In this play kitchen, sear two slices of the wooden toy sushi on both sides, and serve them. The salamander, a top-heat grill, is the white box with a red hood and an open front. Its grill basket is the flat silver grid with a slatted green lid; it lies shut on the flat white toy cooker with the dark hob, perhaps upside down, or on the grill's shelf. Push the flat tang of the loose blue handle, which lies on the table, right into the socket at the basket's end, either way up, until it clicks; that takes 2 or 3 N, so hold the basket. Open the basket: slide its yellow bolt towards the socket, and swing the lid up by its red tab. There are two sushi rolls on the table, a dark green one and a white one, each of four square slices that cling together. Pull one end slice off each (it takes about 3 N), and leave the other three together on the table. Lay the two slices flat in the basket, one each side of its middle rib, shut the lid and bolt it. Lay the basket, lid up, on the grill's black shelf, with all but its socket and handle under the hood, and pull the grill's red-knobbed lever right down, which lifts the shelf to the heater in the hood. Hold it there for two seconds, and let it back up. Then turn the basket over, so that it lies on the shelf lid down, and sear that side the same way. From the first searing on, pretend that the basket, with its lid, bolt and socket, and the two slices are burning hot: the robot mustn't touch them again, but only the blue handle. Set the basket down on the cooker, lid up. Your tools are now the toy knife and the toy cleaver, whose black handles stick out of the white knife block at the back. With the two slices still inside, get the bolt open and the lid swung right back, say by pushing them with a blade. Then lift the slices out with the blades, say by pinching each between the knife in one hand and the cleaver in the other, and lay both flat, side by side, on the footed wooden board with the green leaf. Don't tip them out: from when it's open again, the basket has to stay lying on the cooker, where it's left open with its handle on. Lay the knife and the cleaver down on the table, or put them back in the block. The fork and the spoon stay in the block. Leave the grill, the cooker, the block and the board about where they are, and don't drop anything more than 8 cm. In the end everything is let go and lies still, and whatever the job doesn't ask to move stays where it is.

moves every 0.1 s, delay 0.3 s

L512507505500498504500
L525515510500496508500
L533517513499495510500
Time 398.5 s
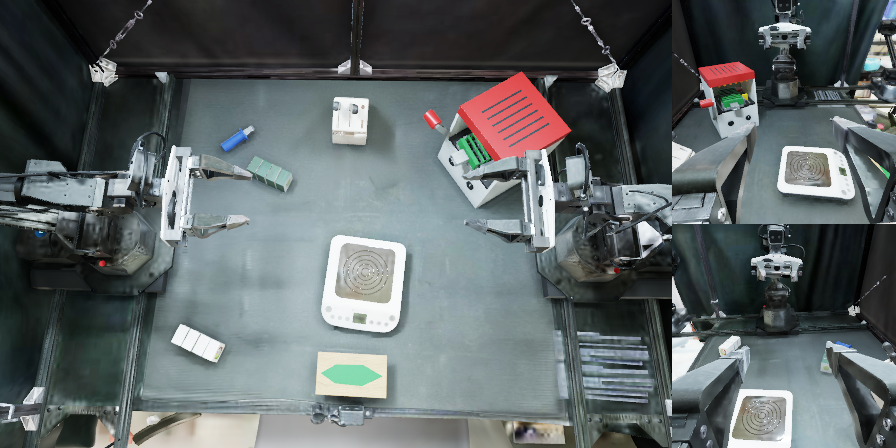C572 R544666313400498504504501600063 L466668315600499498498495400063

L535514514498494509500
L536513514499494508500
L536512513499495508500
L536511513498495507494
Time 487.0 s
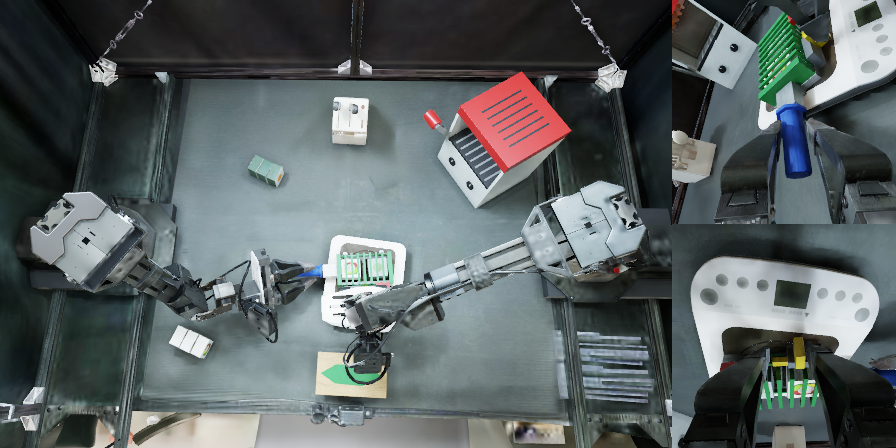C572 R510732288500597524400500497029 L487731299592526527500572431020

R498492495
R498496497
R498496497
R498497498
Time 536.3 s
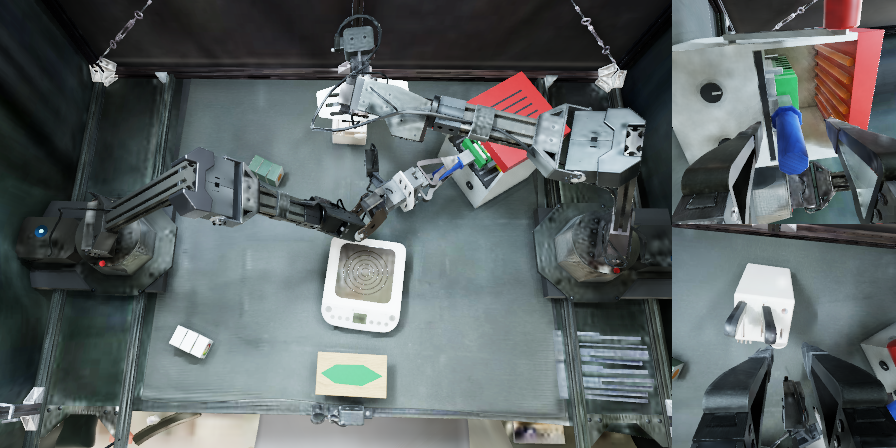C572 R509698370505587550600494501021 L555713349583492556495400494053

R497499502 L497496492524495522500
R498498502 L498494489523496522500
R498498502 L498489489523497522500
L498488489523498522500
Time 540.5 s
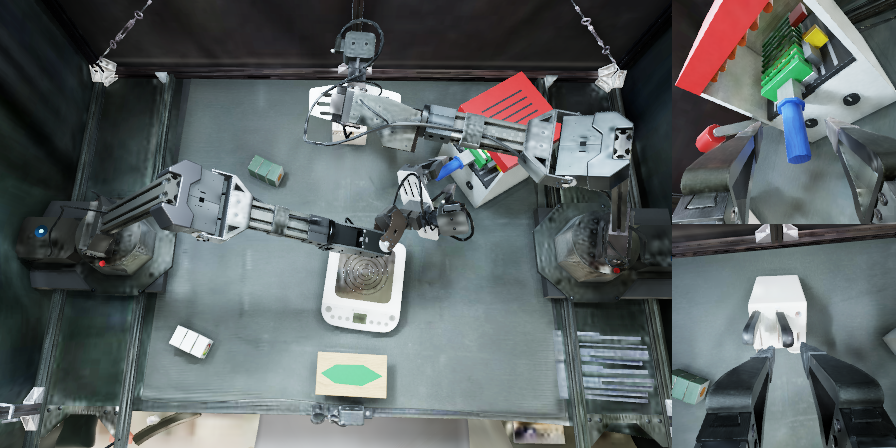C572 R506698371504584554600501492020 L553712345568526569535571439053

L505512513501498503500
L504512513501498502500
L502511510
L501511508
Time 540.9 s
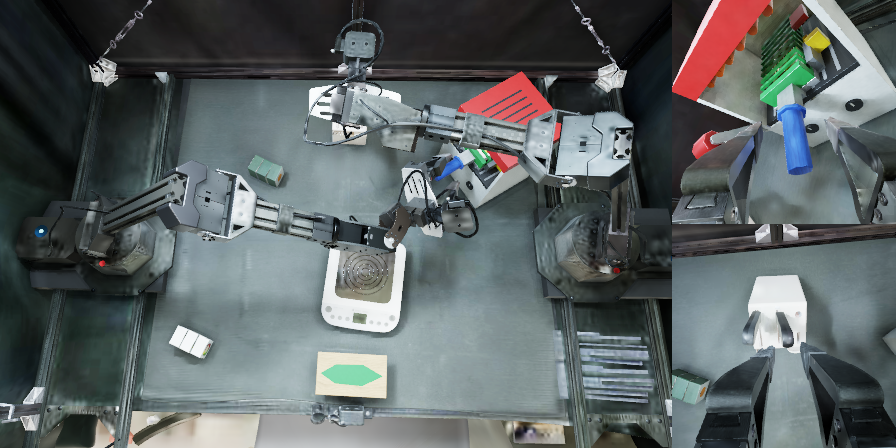C572 R506698371504584554600501492020 L555713347567526569535571439053

L499510509501499503500
L499510508501499503500
L499510508
L499510507
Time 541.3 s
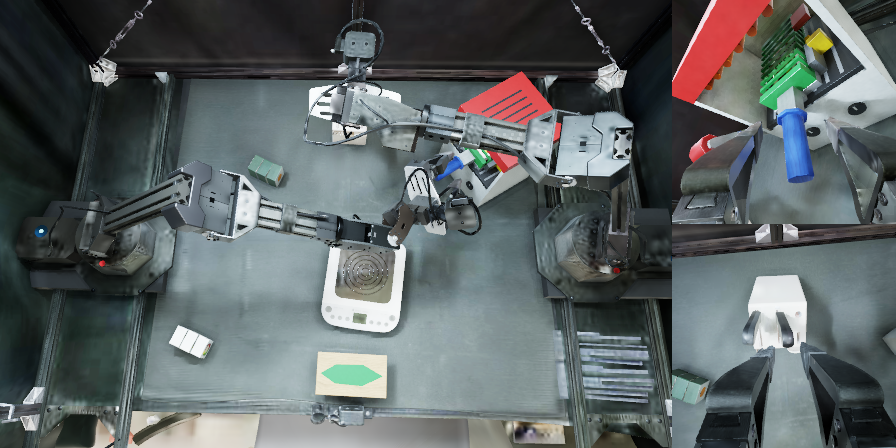C572 R506698371504584554600501492020 L556713348567526570535571439053

L499508507
L500504504
L500502502
hold
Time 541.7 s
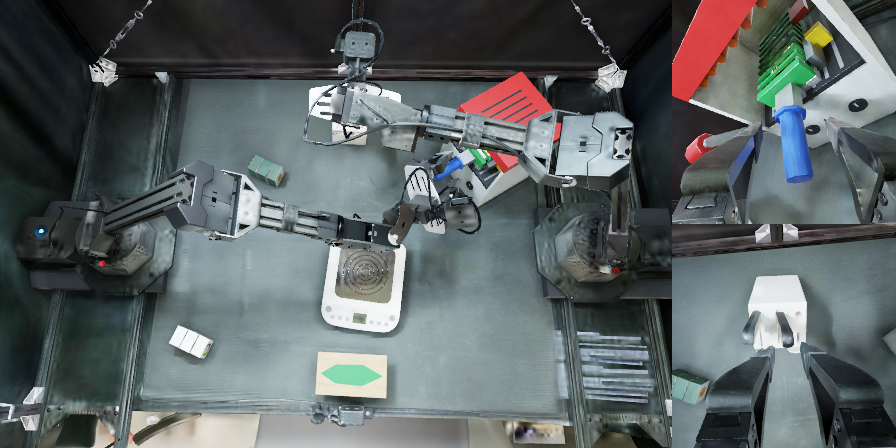C572 R506698371504584554600501492020 L556715349566527570535572440053

hold
hold
hold
hold
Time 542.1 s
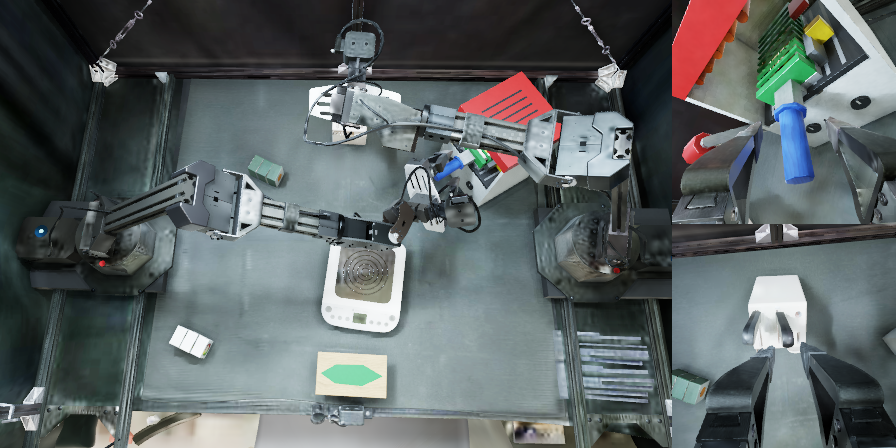C572 R506698371504584554600501492020 L556716350566527570534572440053

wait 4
L500500500500500500460
L500500499500500500460
L500500499500500500461
L500499499500500500479
L499500500500500500481
L500500499500500500481
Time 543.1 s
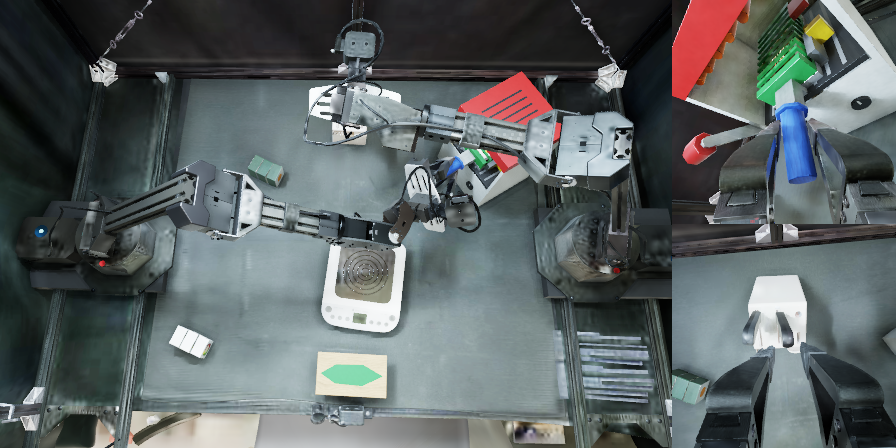C572 R506698371504584554600501492020 L556715350566527570534572440020

L500500499500500500481
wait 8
L497494498
L495486496
L483487489
L472485481
L476486482
L475485480
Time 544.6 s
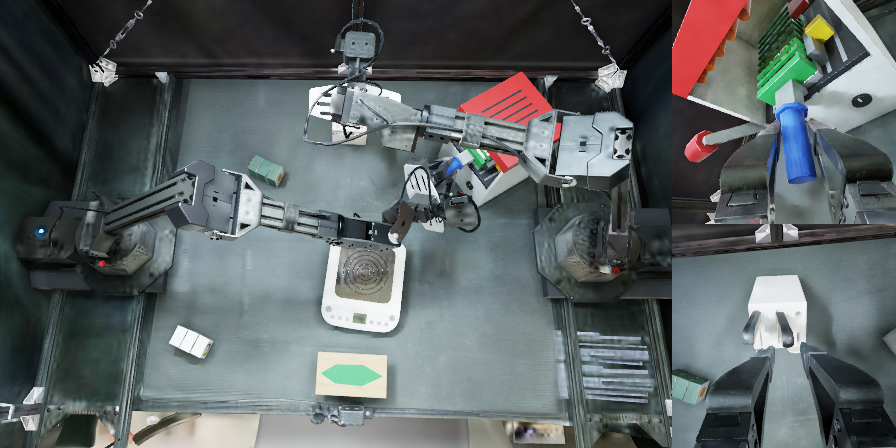C572 R506698371504584554600501492020 L554715350565528571534573440020

L470487480
L472486483
L472486480
L468487479
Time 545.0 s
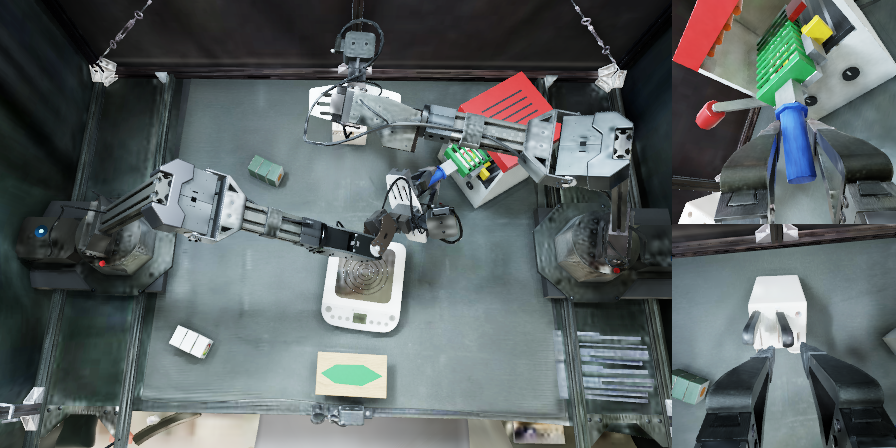C572 R506698371504584554600501492020 L545715344564529571533573440020

L472486482
L471487480501503498490
L469488479501505498490
L473489481501505498490
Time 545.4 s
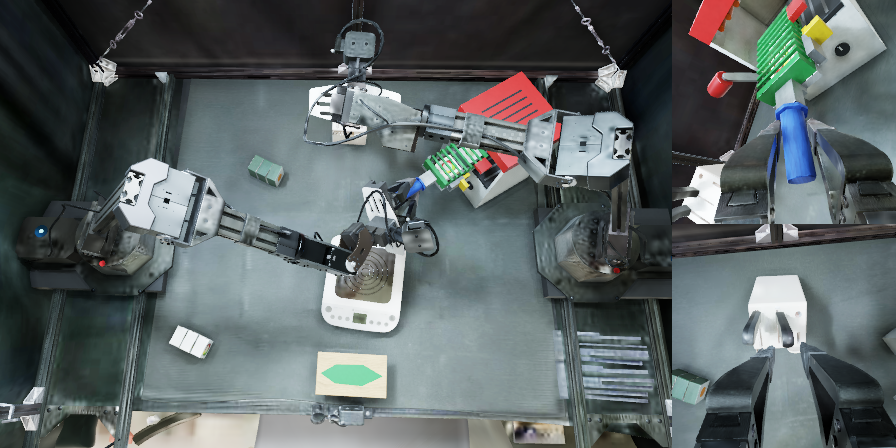C572 R506698371504584554600501492020 L535714337565529571533573440020

L473489478502507498490
L470491476502510499490
L474492478501509499490
L473493476501511499490
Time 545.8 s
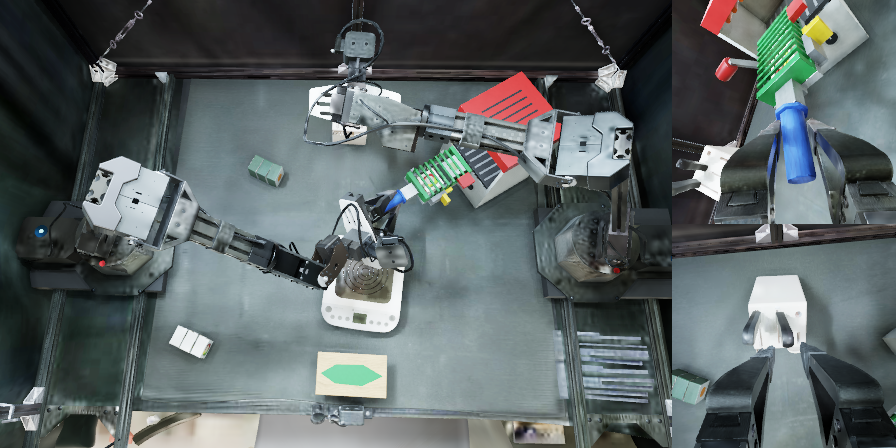C572 R506698371504584554600501492020 L525712330568528568531573439020

L470497476501512499490
L474498478501511499490
L473499476500512500490
L470502475500512500490
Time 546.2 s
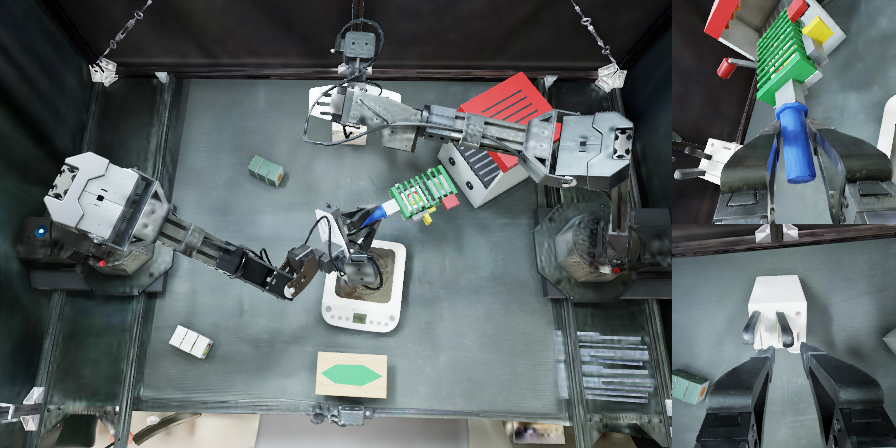C572 R506698371504584554600501492020 L516710322575527560524574437020

L474502478500511500490
L473504477501512501490
L473506479500512501490
L474506480500511501490
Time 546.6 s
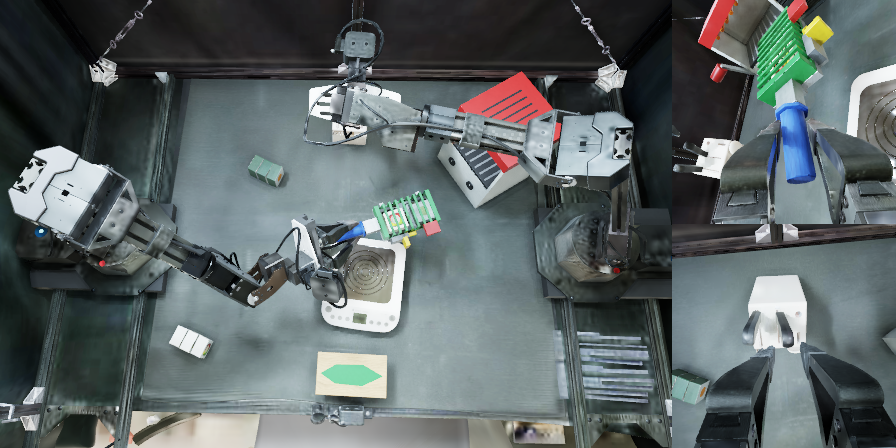C572 R506698371504584554600501492020 L507711314583527549515574434020

L482505486500508501490
L485505490500506501490
L486505491500506501490
L485506491500506501490
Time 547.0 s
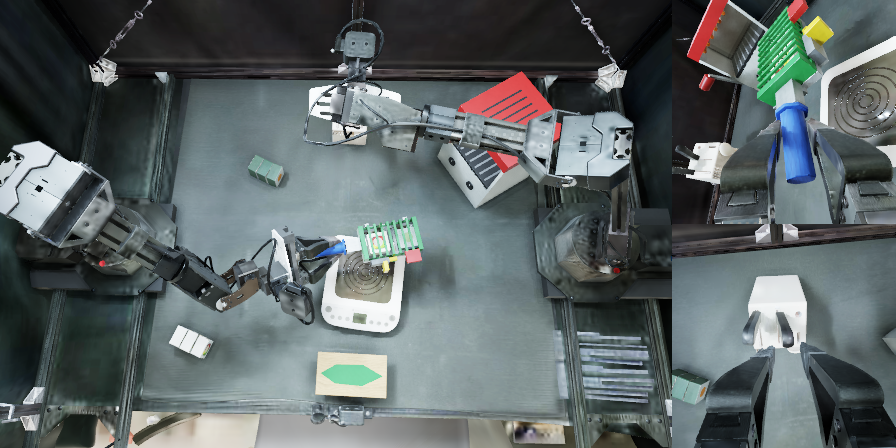C572 R506698371504584554600501492020 L499712307588527538506574433020

L487506491500505501490
L489505493500504501490
L490504495500504501490
L490505496500503501490
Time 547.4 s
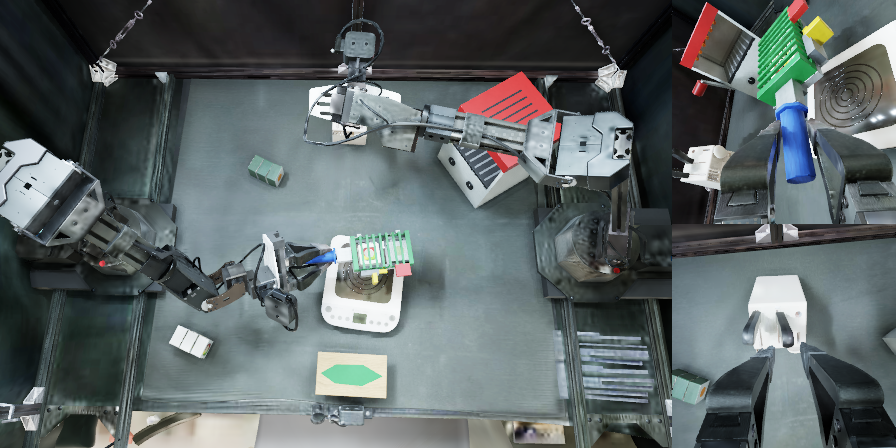C572 R506698371504584554600501492020 L495713303591528532501573432020

L490505495500504501490
L490505495500504501490
L493504497
L495504499
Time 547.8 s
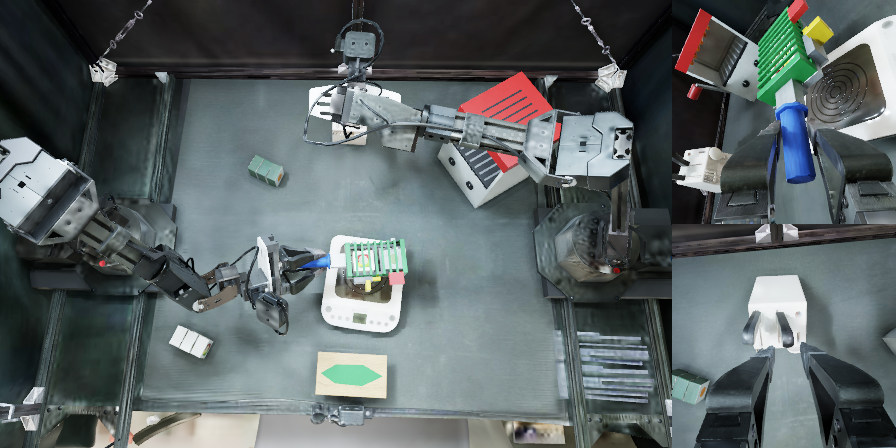C572 R506698371504584554600501492020 L492714301592529528498573432020

L496503500
L496503501
L496503501
L497503501
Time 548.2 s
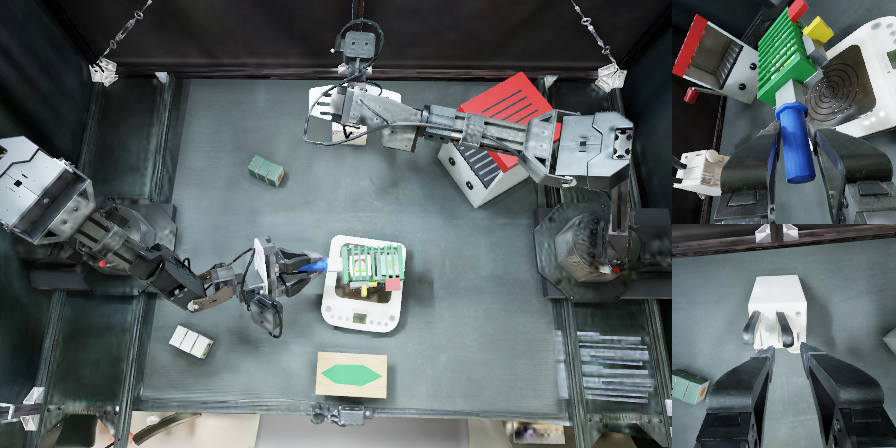C572 R506698371504584554600501492020 L491714300592529525496573432020

L499501501
hold
hold
hold
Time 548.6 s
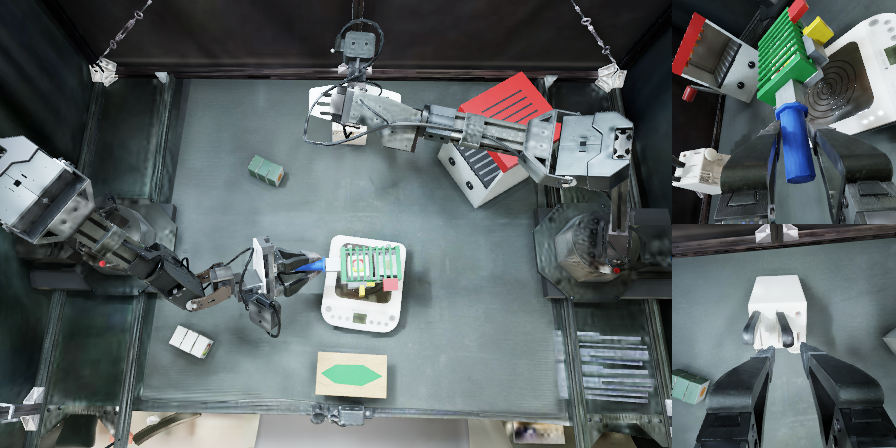C572 R506698371504584554600501492020 L490715300592529525495573432020

R501504501500499500500 L500512501500501499490
R502509500500498499500 L500524501499502498490
R503508500 L499534502
R503505500 L499536504501502499490
R503507504 L500532506
R503510507 L500527507501501500490
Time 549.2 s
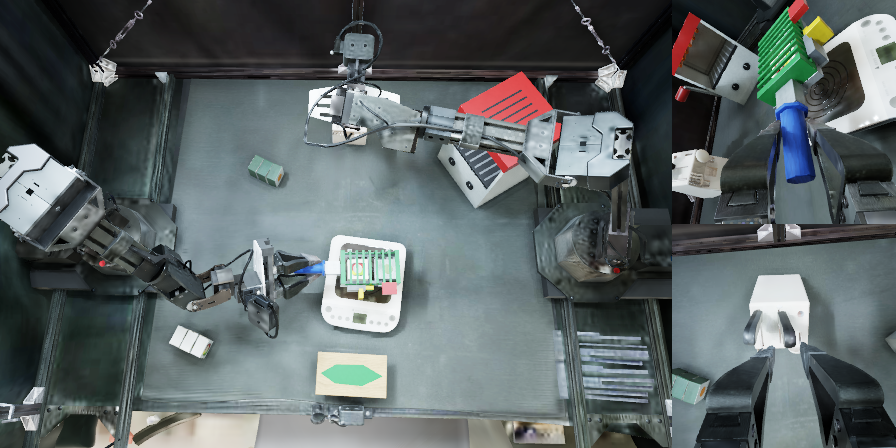C572 R505699371503584554600501493020 L490719299593528522495572430020

R502515509 L500521506
R503516512 L499517505
R504514509 L499511506
R504516509 L499506506
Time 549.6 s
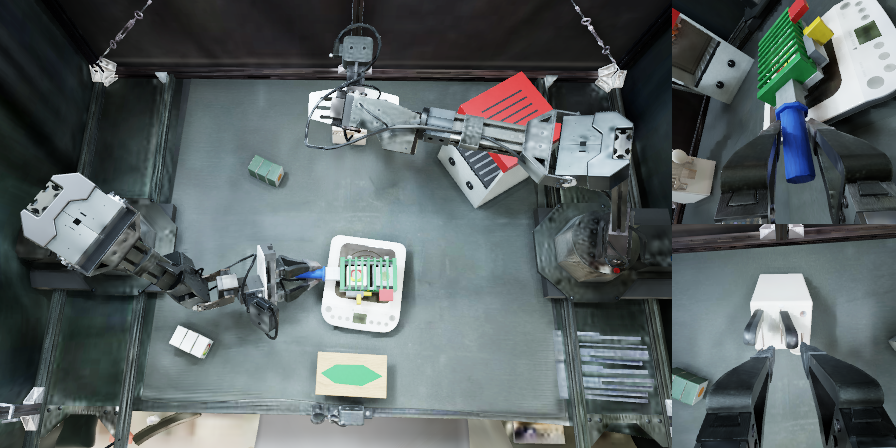C572 R505701371502584555600502494020 L490729299594527519494571430020

R505520509 L500504505
R505521510 L500503506
R506521509498502498500 L500503505
R506523508498502497500 L500502506
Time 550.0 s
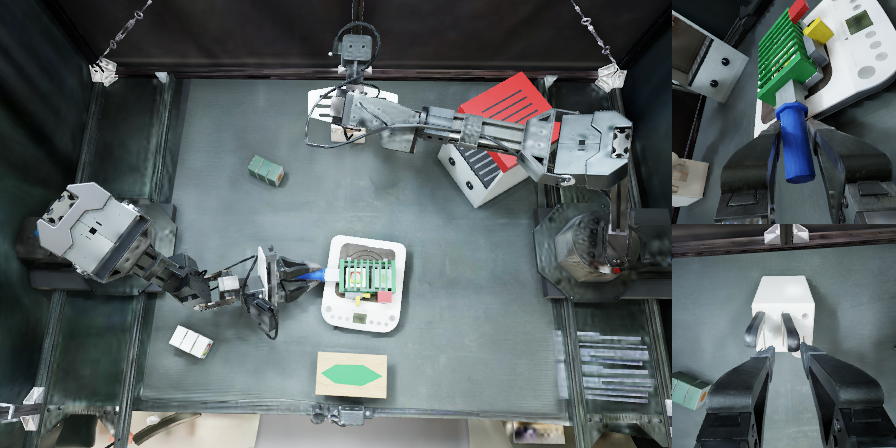C572 R504701373500583556600503495020 L490731299594527518493572431020

R507525509497502497500 L500502504
R507528509497503497500 L500502503
R508528509497503496500 L500501502
R508528507497503496500 L500500501
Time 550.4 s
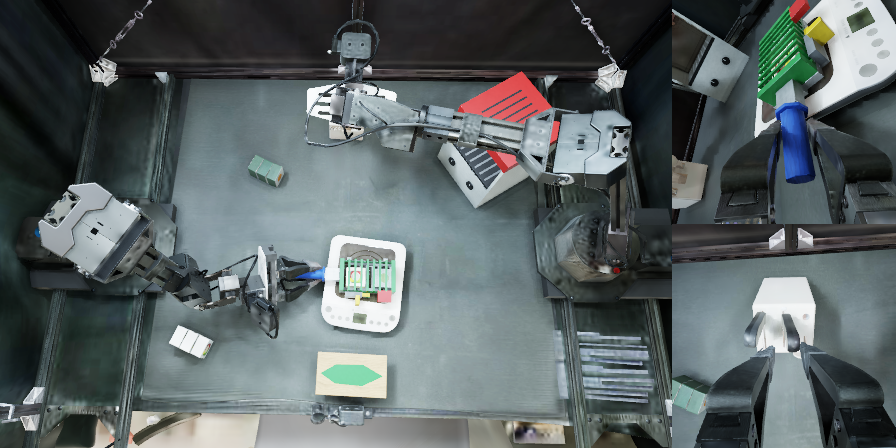C572 R503701374499582557600505496020 L490732299594527519493572431020

R510528506497503495500
R509528505496503495500
R509527505496503495500
R510528505496503495500
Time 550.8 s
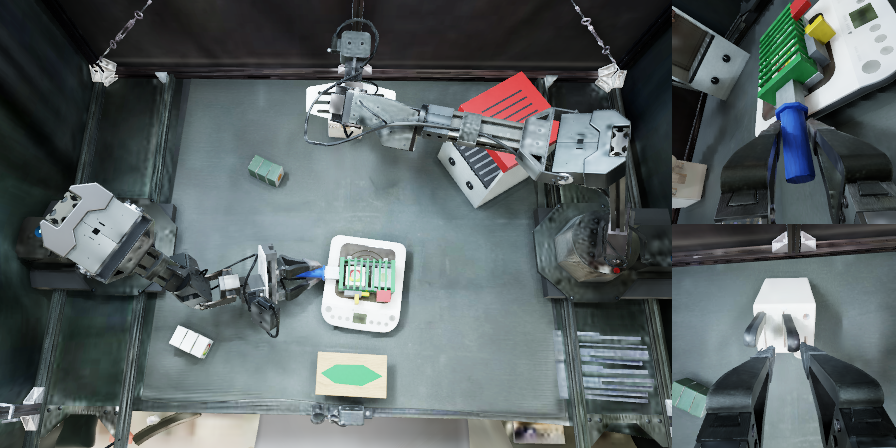C572 R502701375498582558600506496020 L490732300594527520494572431020

R510528505496503495500
R509527505496503495500
R510527505496503495500
R510527505496503495500
R509527505496503495500
R509528505496503495500
R510528505496503495500
R510528505496503495500
R510527506496503495500
R509526505496503496500
R509527505496503495500
R510527505496503495500
R509527505496503495500
R500500500500500500500
hold
R501504501
R501504500
R502502500499499501500
R504503500498498503500
R505502500497497505500
R507501501496497505500
R506502500497498503500
R505502500
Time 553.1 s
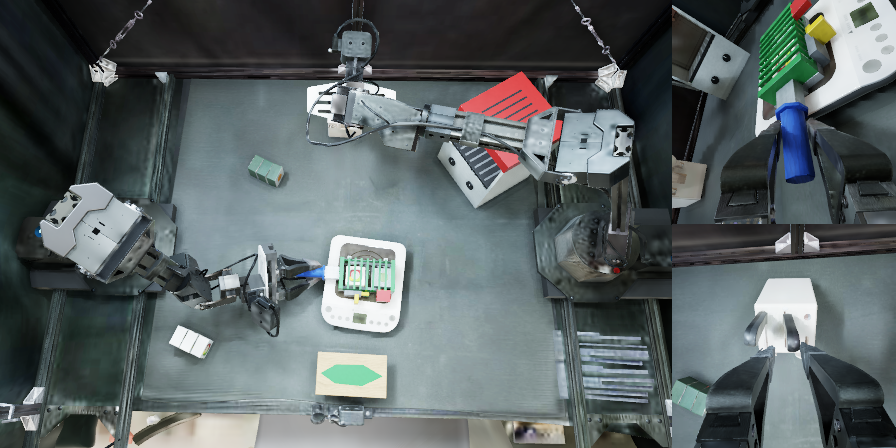C572 R502701375495581558600508498020 L490732300594527520494572431020

R505501501
R505502501
R505502501
R505501500
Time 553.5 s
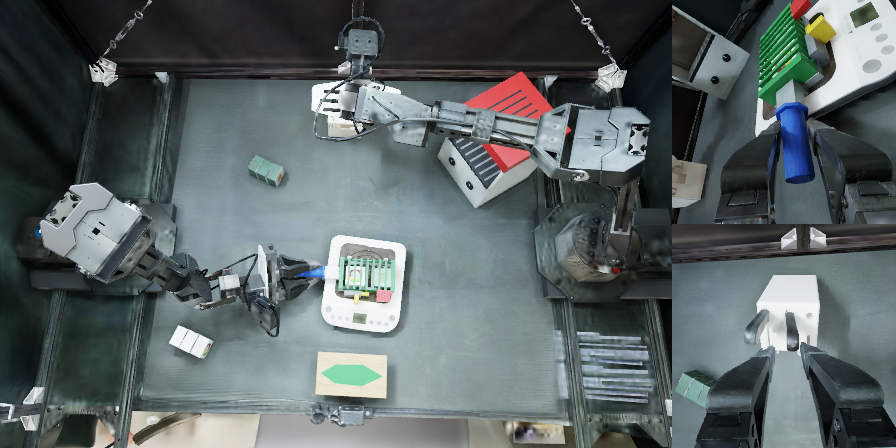C572 R503701375490582556599512500020 L490732300594527520494572431020

R504501501
R502498501
R500496501
R500496501
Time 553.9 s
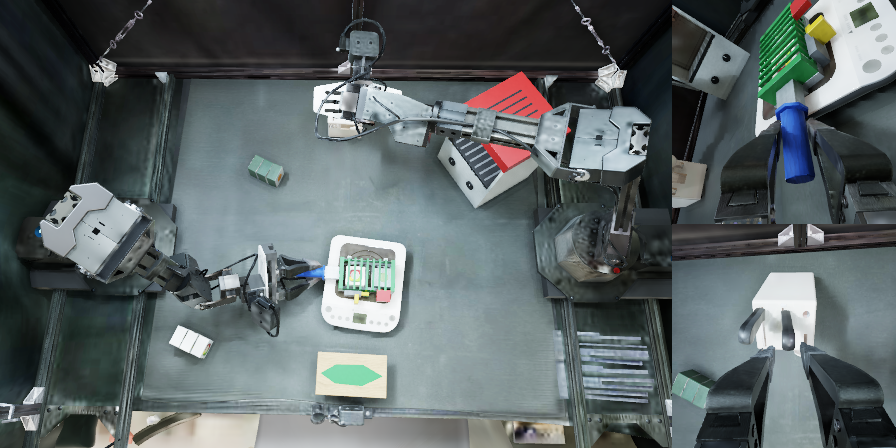C572 R504703375491583555599511500020 L490732300594527520494572431020

R500497500
hold
hold
hold
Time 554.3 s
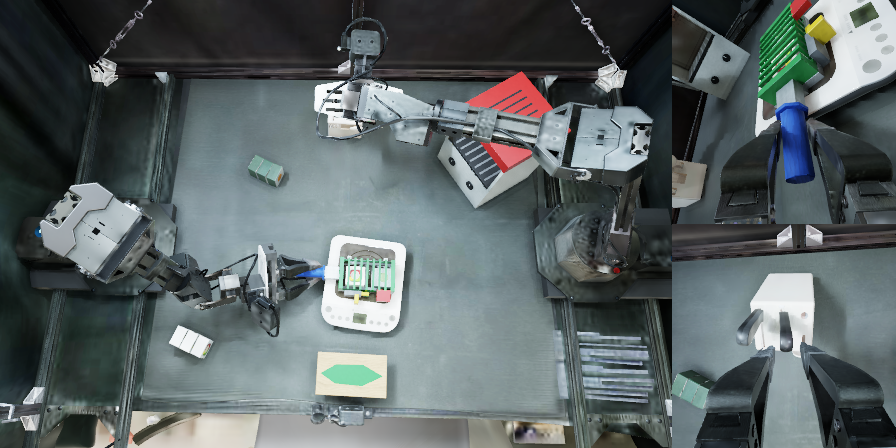C572 R504702375490583555599512500020 L490732300594527520494572431020

hold
R499501501
R500503503
R500505504
R500508505
R500508506
R500511505
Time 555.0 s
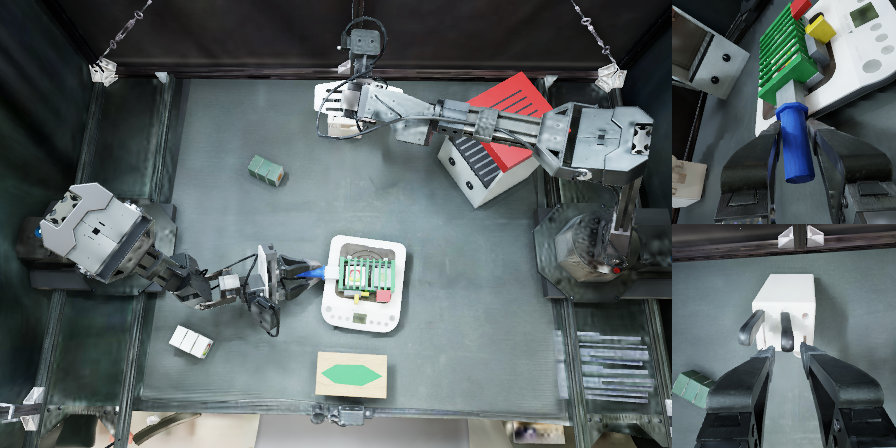C572 R504702376490583555599512500020 L490732300594527520494572431020

R501514505
R500515506
R500517507
R500520508
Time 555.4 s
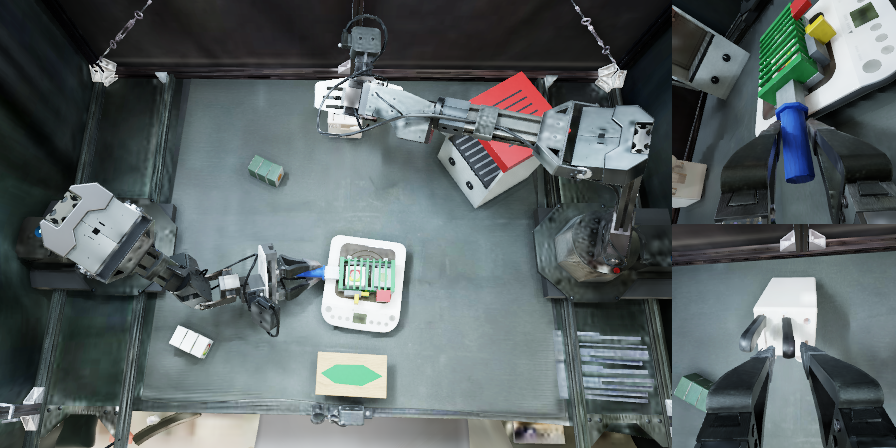C572 R503702377489582555599514500020 L490732300594527520494572431020

R500519507
R500519506
R500518504
R500518504
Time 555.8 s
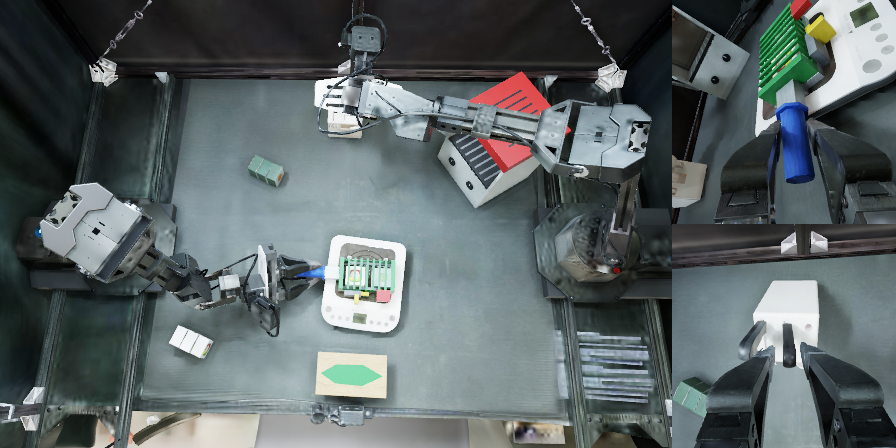C572 R503704379488582556599514500020 L490732300594527520494572431020

R500519505
R500518505
R501516504
R501513502
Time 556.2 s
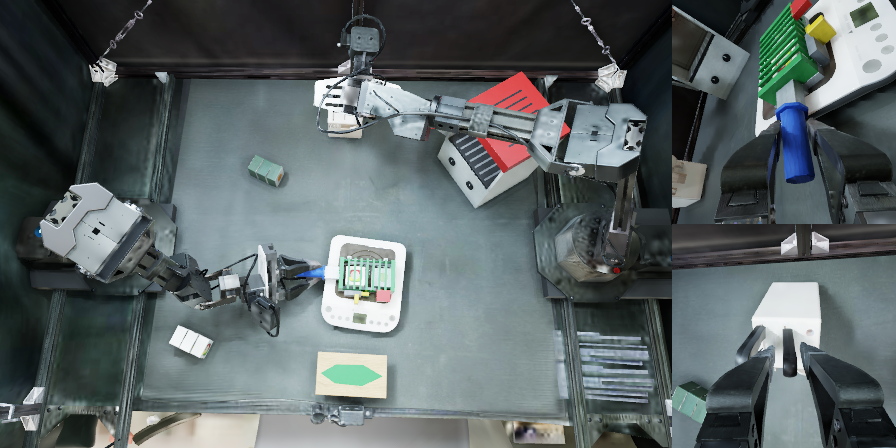C572 R503706380488582556599514501020 L490732300594527520494572431020

R501512501
R501512501
R501512501
R501509500
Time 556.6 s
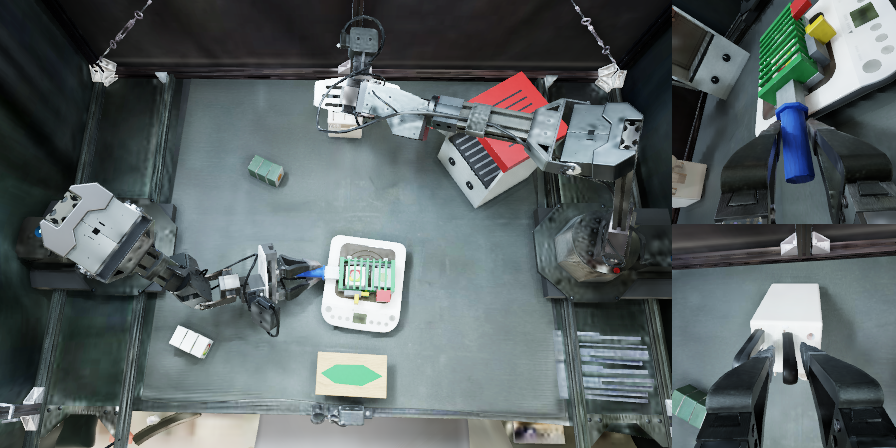C572 R503707381488582556599514500020 L490732300594527520494572431020

R500505500
R501503500
hold
hold
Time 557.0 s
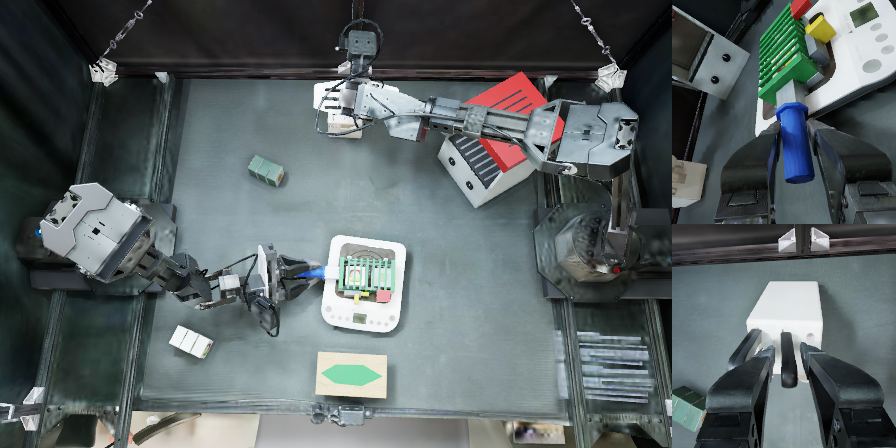C572 R503710381490583555599512500020 L490732300594527520494572431020

hold
R500499500500500500481
R500500500500500500481
R500499500500500500492
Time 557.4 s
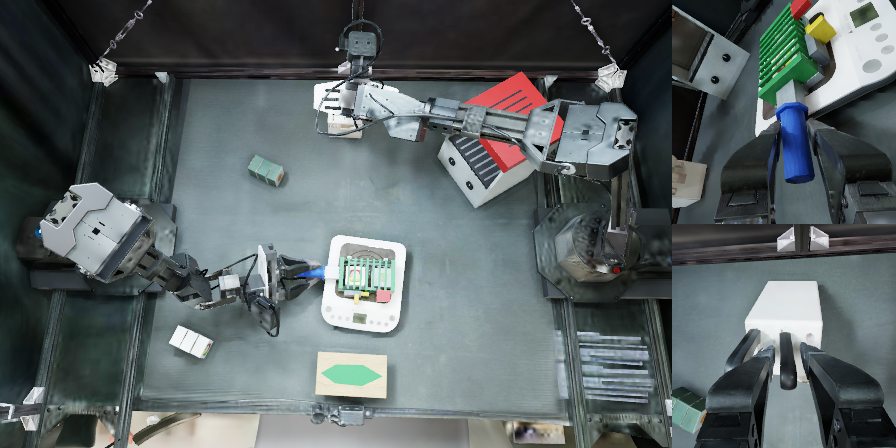C572 R503710381490583555599512500020 L490732300594527520494572431020

R500499499500500500492
R500499500500500500492
hold
hold
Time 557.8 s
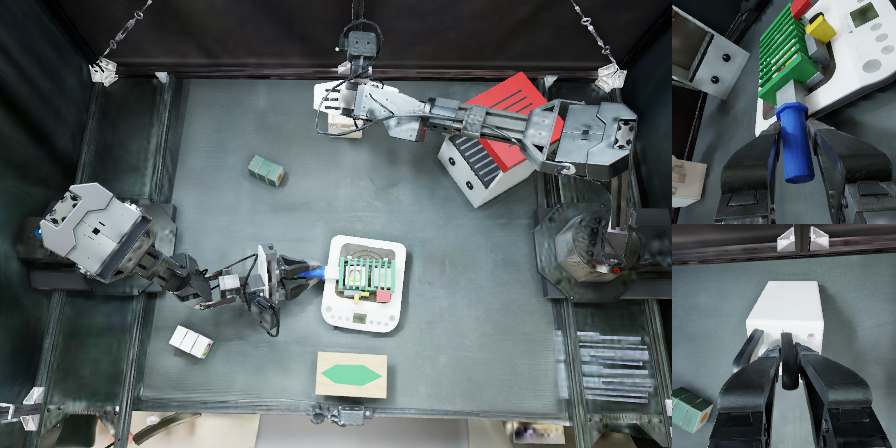C572 R503710381490583555599512500010 L490732300594527520494572431020

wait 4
R500496497
R500491494
R500486491
R500481489
R498475486
R497469484501498503492
R496468483501498503492
R496467483501498503492
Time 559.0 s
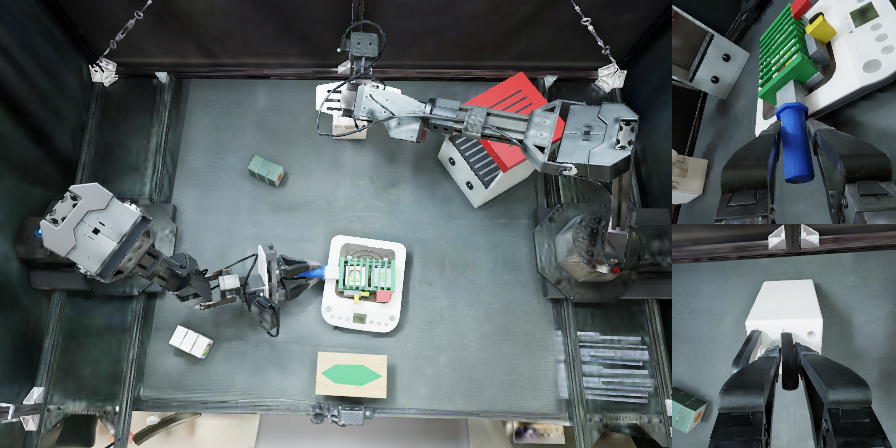C572 R505710380494584555600509498010 L490732300594527520494572431020

R496467483501499503492
R496466483501499504492
R498464481501499504492
R498461479501499504492
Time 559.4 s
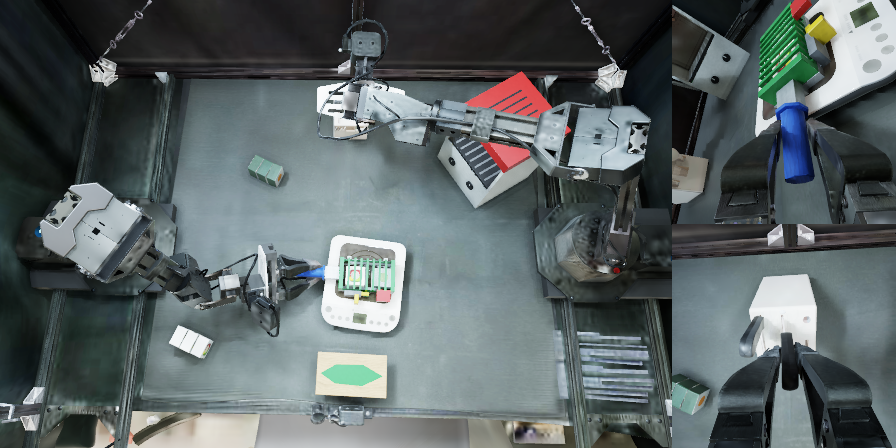C572 R506703376494584555600508499010 L490732300594527520494572431020

R499457476501499504492
R499454473501498503492
R506471459505493501492
R513491446509488499492
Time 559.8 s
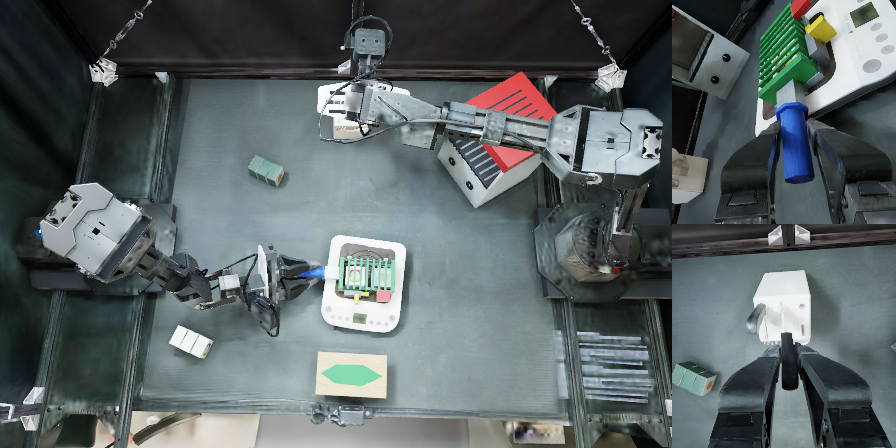C572 R507695370494583555600509498010 L490732300594527520494572431020

R516506436512483499492
R518512433513480498492
R519513436513477500492
R520514437512476501492
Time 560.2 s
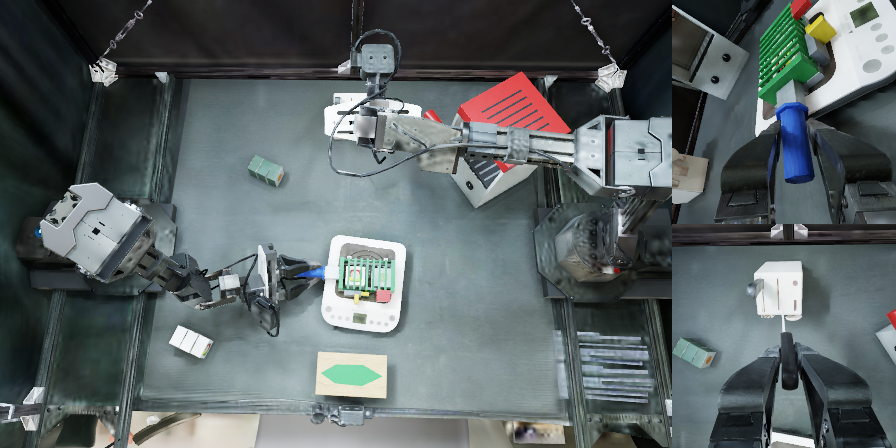C572 R510689356491580560600507507010 L490732300594527520494572431020

R520515438511474502492
R520516439511473502492
R519516439509472503492
R518516440508471504492
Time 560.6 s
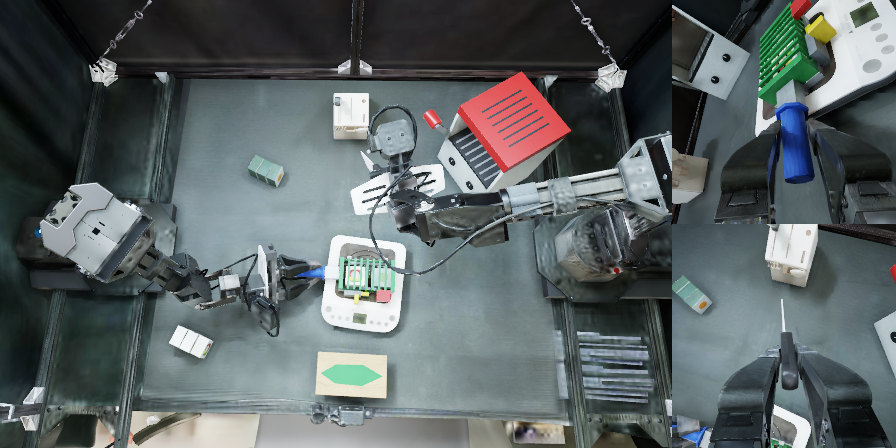C572 R516695334475570566594503533010 L490732300594527520494572431020

R518517441506471504492
R519517441506471504492
R519518440504471503492
R520518439504470503492
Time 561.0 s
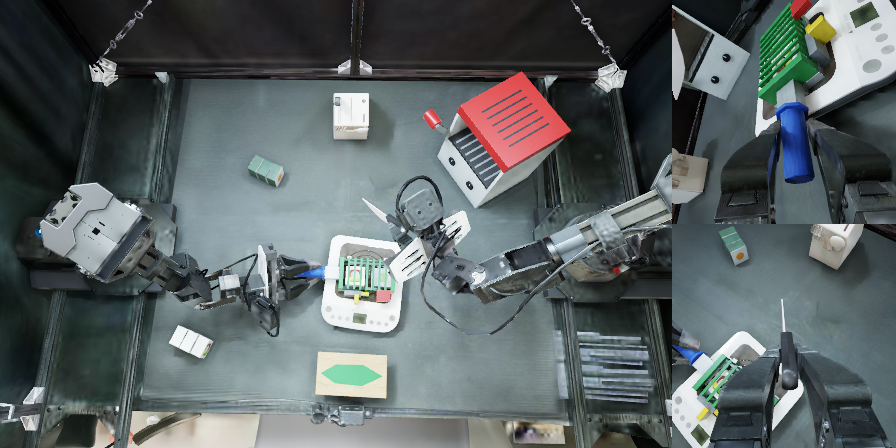C572 R522701313451562561578501562010 L490732300594527520494572431020

R521520439502470503492
R521520438501471502492
R515514460501481501492
R508507482501491500492
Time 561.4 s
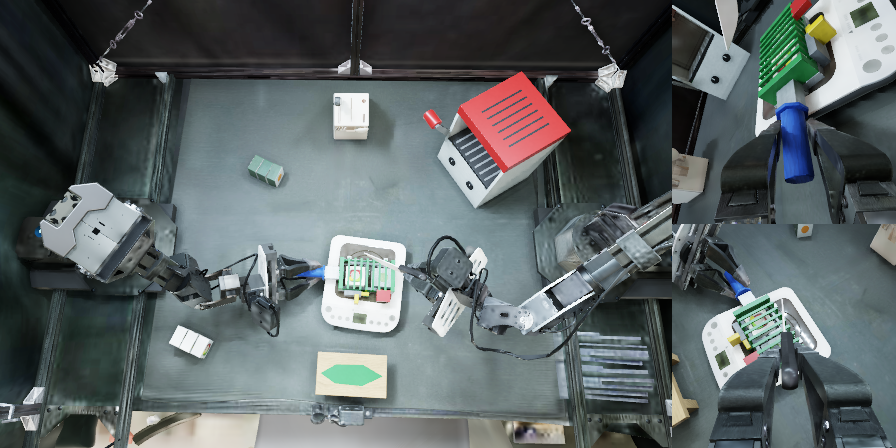C572 R528707291430557542552501585010 L490732300594527520494572431020

R503504497
R502503501
R502503500
R501503500
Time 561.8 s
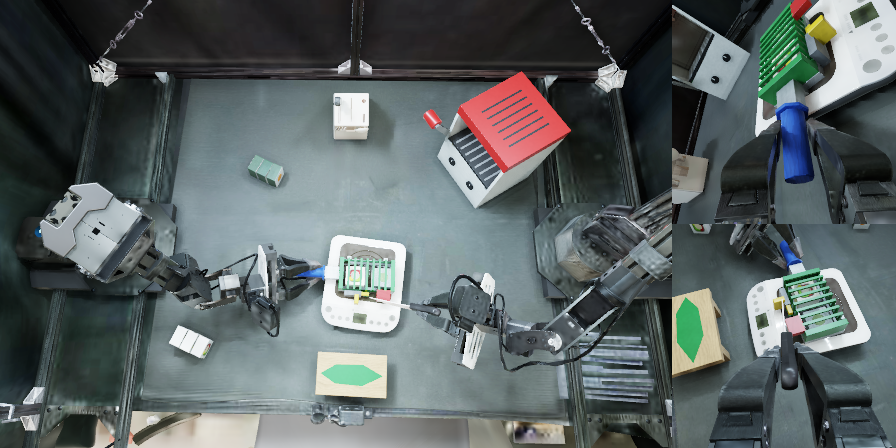C572 R532711278421555527533501594010 L490732300594527520494572431020

R501503500
R501502500
R501503500
R501502500
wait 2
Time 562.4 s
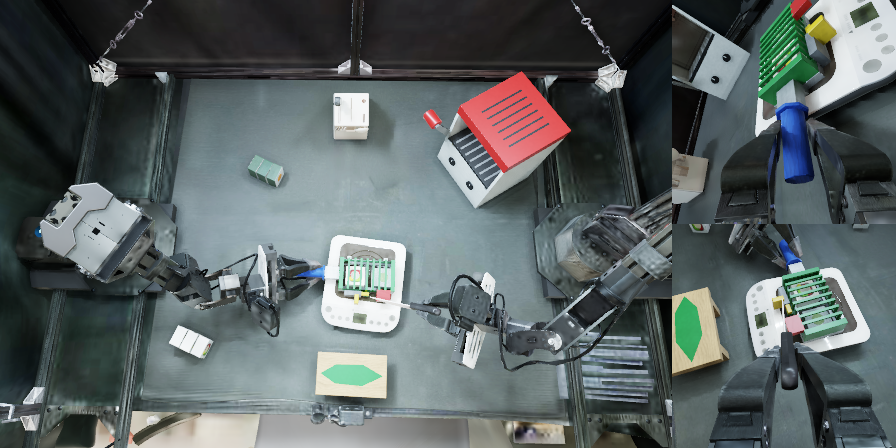C572 R532711279421555527533501594010 L490732300594527520494572431020

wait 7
R498507500
R497513501500499500492
R497511501
R497511502
R496510502
R497511503500500501492
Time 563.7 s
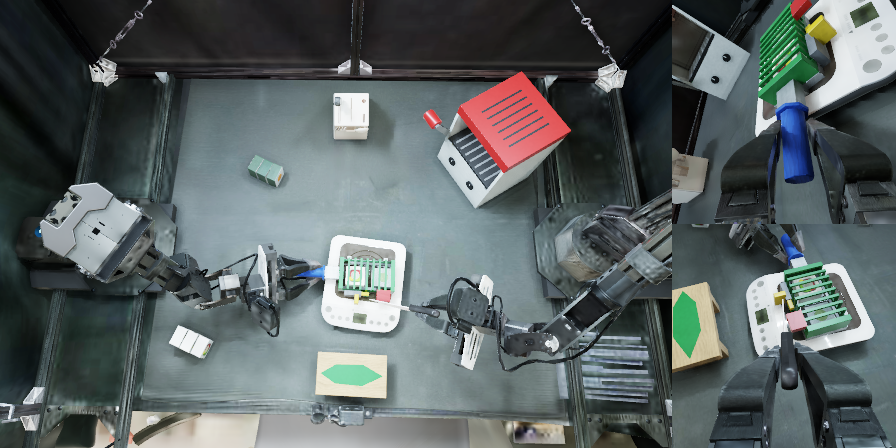C572 R532714278421556526532501595010 L490732300594527520494572431020

R498507503
R497506504
R497506503
R497508504
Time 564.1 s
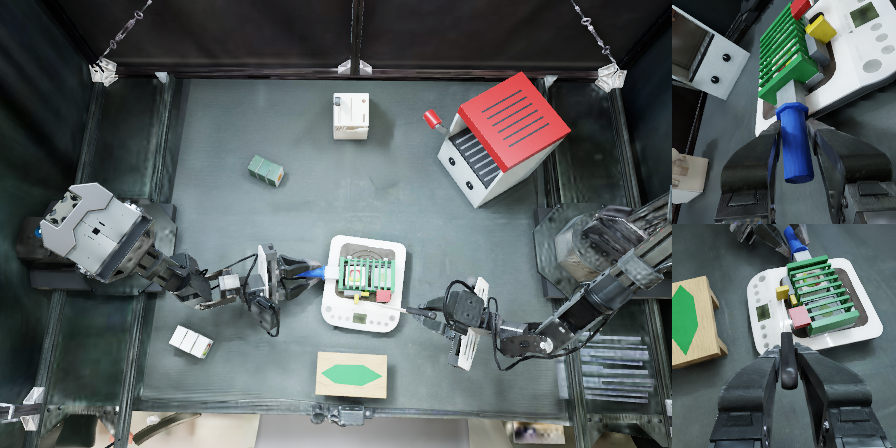C572 R532717278421555525531501595010 L490732300594527520494572431020

R497508504
R498507504
R498503503
R499501503
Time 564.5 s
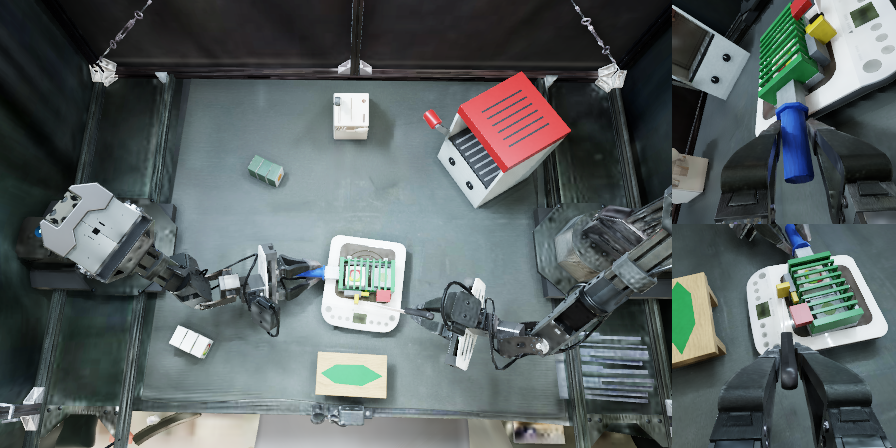C572 R531720278420555525531501595010 L490732300594527520494572431020

R499500503
R499500504
R499500503
R499500503
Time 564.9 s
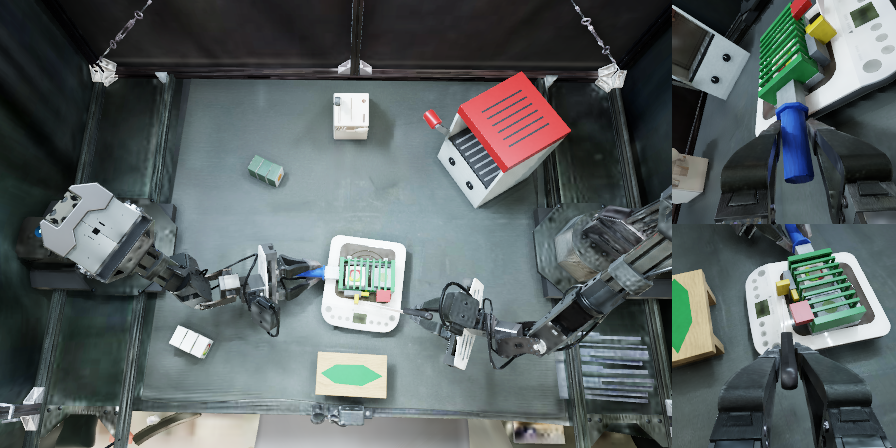C572 R531721278420555525531501595010 L490732300594527520494572431020

hold
hold
hold
hold
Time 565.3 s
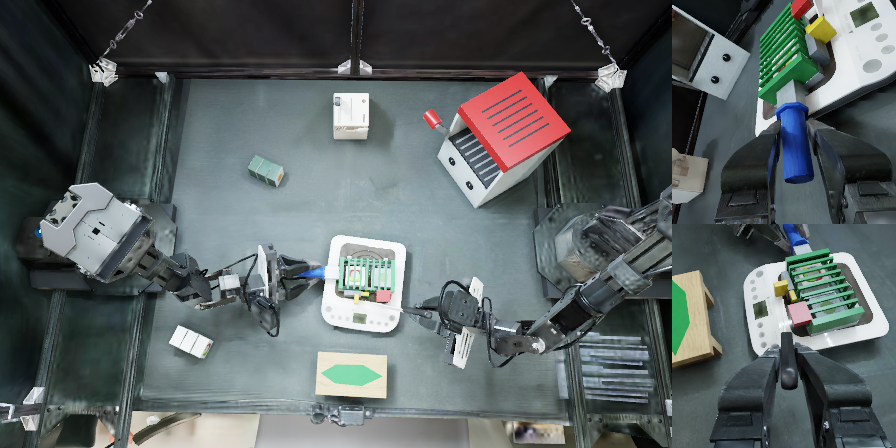C572 R531721279420555526531501595010 L490732300594527520494572431020

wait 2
R496500500
R492501501501500500492
R489501501
R487499500
R486497498
R486497497
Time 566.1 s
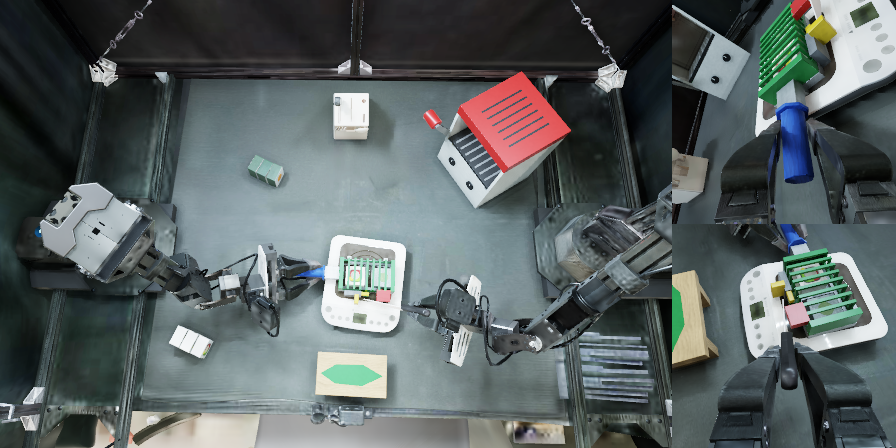C572 R530722280421555526532500595010 L490732300594527520494572431020

R485497496
R485497497
R485496497
R485497497
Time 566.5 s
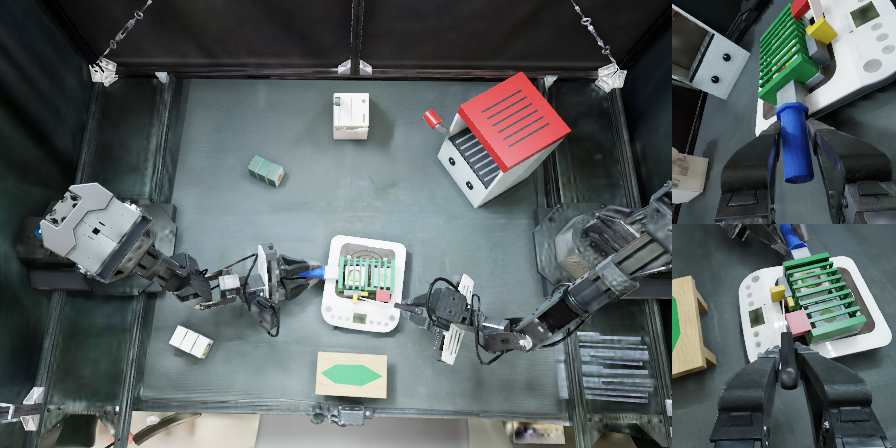C572 R526723280421555527532500595010 L490732300594527520494572431020

R489496497
R492496497
R493494497
R493494497
